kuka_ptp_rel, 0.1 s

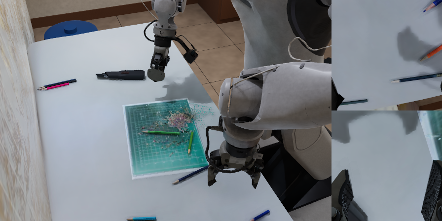R joints -83 -3 40 -128 -131 -33 4, 230 -265 58, 25 28 -92, 54 75 38, 63. L joints -26 -25 52 -129 59 -44 -39, 249 271 135, 0 0 -100, -85 53 0, 90. Camera 585 687 814, -28 -69 -67, -93 37 0

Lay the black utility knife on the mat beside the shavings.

R: PTP_REL {A1 1.47, A2 -0.62, A3 0.95, A4 1.55, A5 -2.23, A6 -2.67, A7 -4.37}
R: GRIP(64.3)
L: GRIP(90.4)
